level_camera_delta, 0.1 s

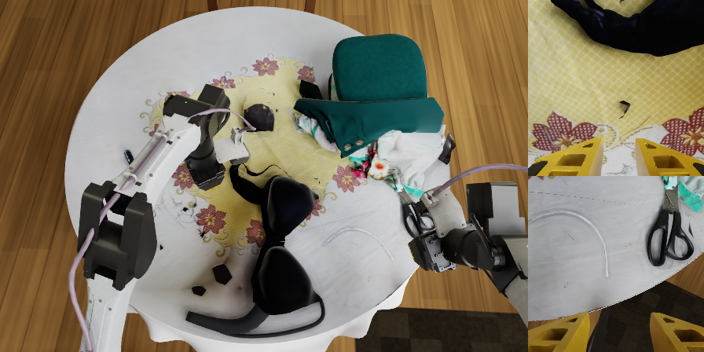R 309 751 239, -16 91 37, 92 0 39, 38. L -119 852 420, 0 100 0, 46 0 -89, 19. Camera 904, 1 90 45, 100 -1 0

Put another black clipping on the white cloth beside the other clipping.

R500500500500500500501 L501501499500500500501
